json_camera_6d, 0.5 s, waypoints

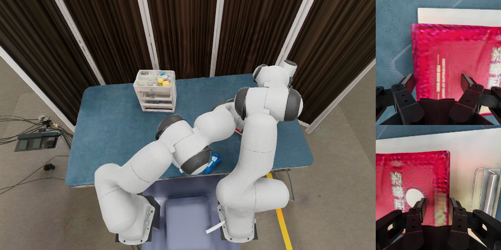R 468 -93 1274, -13 67 73, 59 -54 60, 36. L 361 34 1212, 10 41 91, 59 -76 27, 70. Camera 1118, -2 -51 -86
{"right": {"position": [0.468, -0.093, 1.274], "rotation": [-0.794, -0.515, 0.322, 0.592, -0.540, 0.598], "gripper": 0.036}, "left": {"position": [0.361, 0.034, 1.212], "rotation": [-0.797, -0.511, 0.321, 0.594, -0.757, 0.271], "gripper": 0.070}}

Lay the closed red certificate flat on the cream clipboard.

{"right": {"position": [0.472, -0.090, 1.295], "rotation": [-0.791, -0.517, 0.327, 0.594, -0.522, 0.612], "gripper": 0.036}, "left": {"position": [0.373, 0.025, 1.236], "rotation": [-0.798, -0.510, 0.322, 0.591, -0.766, 0.253], "gripper": 0.070}}
